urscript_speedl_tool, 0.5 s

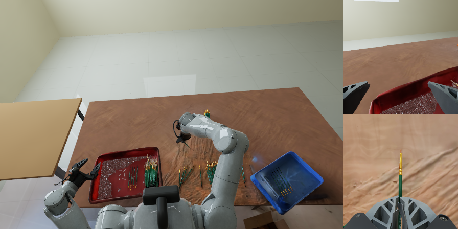R 51 1020 624, -11 99 13, 75 0 67, 4. L -487 934 441, 28 28 92, 96 1 -30, 79. Camera 1152, -2 76 65, 100 3 0

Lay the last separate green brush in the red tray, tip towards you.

speedl(in_tool([0.034, -0.064, -0.135, 0.14, -0.02, -0.71]), a=5) # right
rq_move(255) # right
speedl(in_tool([0.000, 0.000, 0.000, 0.00, 0.00, 0.00]), a=5) # left
rq_move(0) # left
